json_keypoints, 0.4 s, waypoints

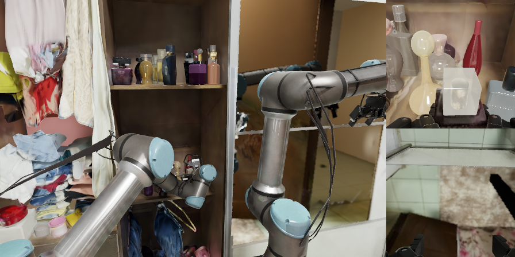R 265 -899 417, 48 0 -88, -2 100 -1, 88. L 626 -202 60, 86 9 -50, 10 -100 0, 54. Camera -554 53 634, 95 -22 -22, -23 -97 0
{"right": {"points": [207.2, -899.1, 521.8, 266.0, -953.1, 417.3, 264.0, -845.5, 416.0]}, "left": {"points": [522.9, -212.1, 119.7, 629.9, -238.5, 59.4, 622.7, -164.9, 59.7]}}

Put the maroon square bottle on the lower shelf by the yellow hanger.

{"right": {"points": [207.2, -899.0, 521.8, 266.0, -953.1, 417.3, 264.0, -845.5, 415.9]}, "left": {"points": [511.0, -201.7, 115.6, 616.0, -203.6, 55.2, 611.1, -170.0, 55.1]}}
